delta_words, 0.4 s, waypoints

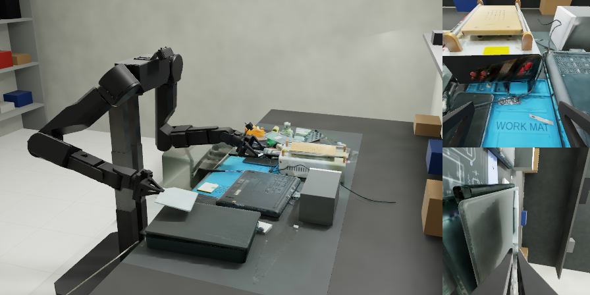R -214 700 1466, 95 21 -24, 20 -98 -6, 5. L 171 733 1954, 87 39 -32, -34 -2 -94, 99. Camera 826, 0 34 94, 100 0 0

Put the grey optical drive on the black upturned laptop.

R right 3 up 5 away 2 ccw 1 tipright 1 close 5 L right 0
